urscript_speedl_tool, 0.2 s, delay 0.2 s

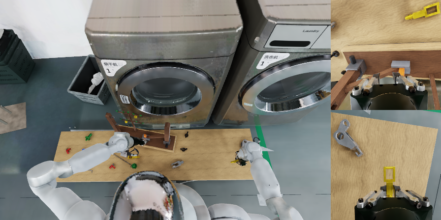R 448 1316 310, 4 100 6, 19 5 -98, 14. L -155 1239 432, 40 85 35, -90 29 33, 28. Camera 1491, -2 88 47, 100 2 0

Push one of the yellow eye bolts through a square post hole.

speedl(in_tool([-0.083, -0.029, -0.035, 0.07, 0.06, -0.37]), a=5) # right
rq_move(255) # right
speedl(in_tool([0.017, -0.049, -0.025, 0.37, 0.11, 0.03]), a=5) # left
rq_move(194) # left
